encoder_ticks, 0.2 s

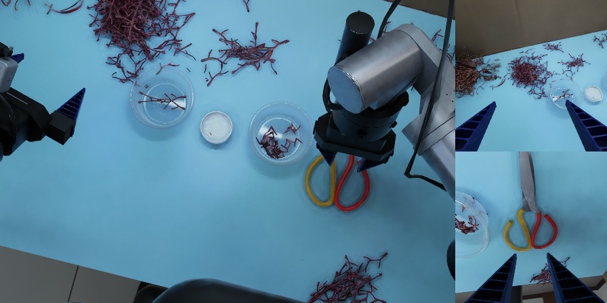R joints -66 -34 58 -71 -73 98 -41, 345 -152 84, -22 -9 -97, 0 -100 9, 47. L joints 25 36 27 -143 55 59 97, 341 319 236, 79 -20 -58, -27 -96 -2, 103. Camera 178 13 1017, 15 4 -99, 24 -97 0
1293,1665,2709,1235,1214,3160,1587,47,2333,2455,2356,417,2676,2722,3152,103

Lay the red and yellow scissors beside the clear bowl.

done
